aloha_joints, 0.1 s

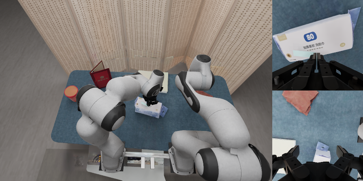R joints -1 -41 0 -153 0 113 45, 333 -257 306, 1 0 -100, -100 2 -1, 85. L joints -36 -3 -3 -143 0 127 -53, 313 -11 147, -17 14 -98, -52 -85 -3, 3. Camera -198 48 1193, 52 3 -86, 3 -100 -2
[-0.633, -0.052, -0.060, -2.492, -0.008, 2.221, -0.927, 0.03, -0.012, -0.711, -0.002, -2.673, -0.006, 1.971, 0.793, 1.00]

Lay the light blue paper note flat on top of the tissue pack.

[-0.644, 0.005, -0.071, -2.443, -0.046, 2.241, -0.939, 0.00, -0.012, -0.711, -0.002, -2.673, -0.006, 1.971, 0.793, 1.00]
